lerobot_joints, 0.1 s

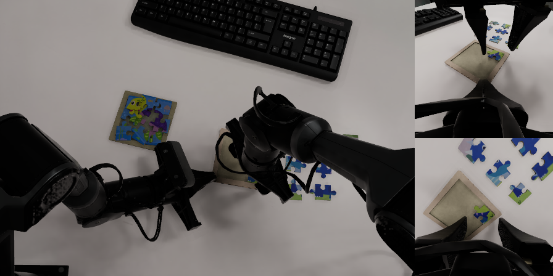R joints 43 109 -60 4 48 93, 227 -81 39, -2 0 -100, -81 -58 2, 53. L joints -41 122 -22 26 -60 -1, 219 4 15, 35 -77 -53, -91 -42 0, 0. Camera 7 -9 852, 33 2 -94, 3 -100 -1
{"right_j1.pos": 43.1, "right_j2.pos": 108.8, "right_j3.pos": -59.9, "right_j4.pos": 4.0, "right_j5.pos": 48.2, "right_j6.pos": 93.2, "right_grip.pos": 53, "left_j1.pos": -40.8, "left_j2.pos": 121.7, "left_j3.pos": -22.1, "left_j4.pos": 26.5, "left_j5.pos": -60.5, "left_j6.pos": -0.6, "left_grip.pos": 0}

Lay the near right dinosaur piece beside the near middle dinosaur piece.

{"right_j1.pos": 43.2, "right_j2.pos": 109.7, "right_j3.pos": -59.5, "right_j4.pos": 3.9, "right_j5.pos": 48.0, "right_j6.pos": 92.8, "right_grip.pos": 54, "left_j1.pos": -40.9, "left_j2.pos": 121.1, "left_j3.pos": -22.4, "left_j4.pos": 26.7, "left_j5.pos": -58.1, "left_j6.pos": -1.5, "left_grip.pos": 0}
